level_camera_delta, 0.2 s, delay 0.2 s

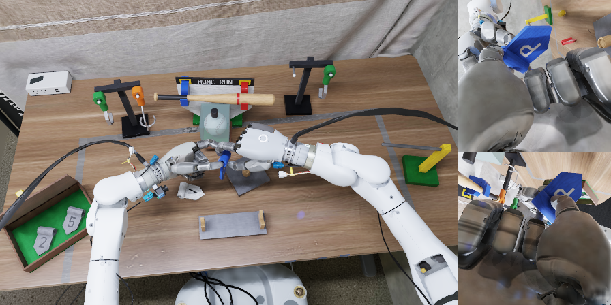R -11 798 409, -61 77 17, 60 60 -53, 20, tips -47 -145 238, -45 -174 238, -21 -138 141, 0 -139 138, 20 -145 131. L -18 802 407, 96 -2 -27, 25 48 84, 42, tips -55 136 236, -54 190 237, -21 140 139, 0 142 135, 20 148 127. Camera 1030, 0 88 47, 100 0 0

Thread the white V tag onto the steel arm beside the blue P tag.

R510490496501501500480t500500500i500500500 L486501504500500500522t496490501i497508500m500500500
